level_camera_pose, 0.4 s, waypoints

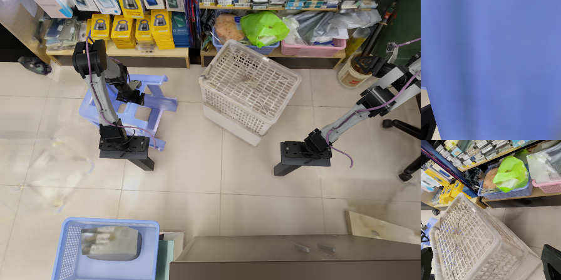R 599 837 586, -58 39 72, 75 60 28, 88. L -416 1196 583, 8 100 -4, 97 -9 -24, 89. Camera 1507, -1 96 29, 100 1 0
R650709396442539572575560528088 L396799396508600496597491476089

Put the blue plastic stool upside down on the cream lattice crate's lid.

R650709396442538572575560528090 L397799396508600497596491475090
